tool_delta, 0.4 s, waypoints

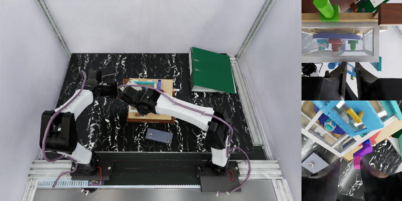R -7 770 442, -1 75 66, 68 -48 56, 36. L -114 787 523, 73 58 37, 3 -57 82, 16. Camera 968, -1 86 51, 100 1 0

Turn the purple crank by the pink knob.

R477516489505496455500 L500500500500500500501
